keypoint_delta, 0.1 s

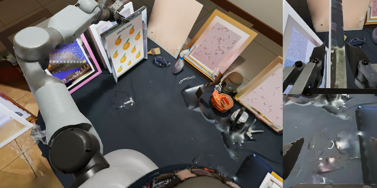R 350 959 -61, 54 58 62, 76 -2 -65, 92. L -89 746 840, 50 68 54, 67 9 -73, 30. Camera 1224, 0 90 43, 100 0 0

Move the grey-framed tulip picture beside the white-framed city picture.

L462513516489510505481498513
